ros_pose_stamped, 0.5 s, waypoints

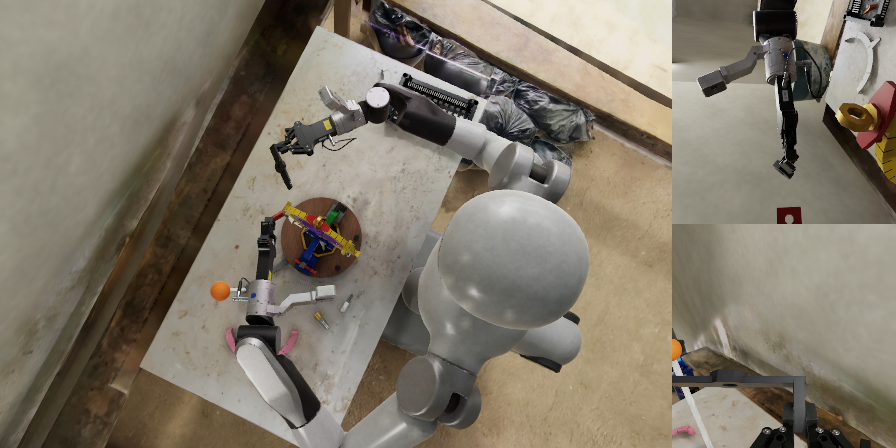R 516 -125 338, 66 75 0, 74 -65 -18, 9. L 449 68 406, 36 -89 -28, -17 23 -96, 19. Camera 256 127 1434, 6 -12 -99, -91 -42 0
right_pose: {position: {x: 0.5158, y: -0.1254, z: 0.3376}, orientation: {x: -0.669, y: -0.232, z: -0.615, w: 0.347}}
right_gripper: {position: 0.0085}
left_pose: {position: {x: 0.4492, y: 0.0681, z: 0.4060}, orientation: {x: -0.180, y: 0.780, z: -0.592, w: 0.096}}
left_gripper: {position: 0.0195}

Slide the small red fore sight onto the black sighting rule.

right_gripper: {position: 0.0000}
left_pose: {position: {x: 0.4246, y: 0.0033, z: 0.3929}, orientation: {x: 0.048, y: 0.859, z: -0.480, w: 0.169}}
left_gripper: {position: 0.0000}
